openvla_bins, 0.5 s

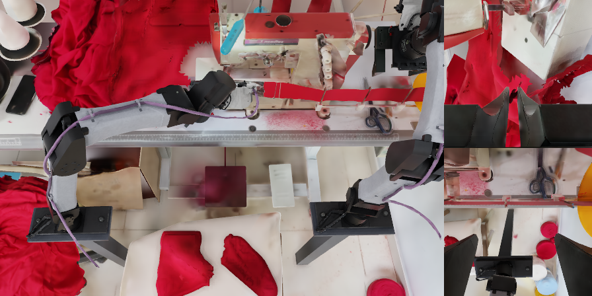R 417 -191 885, 2 -4 100, 100 -2 -2, 87. L -51 -179 1009, 20 -50 84, 12 87 48, 9. Camera 1018, -1 -43 -90

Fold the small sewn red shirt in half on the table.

128 128 128 128 128 128 255 127 145 140 126 129 128 0
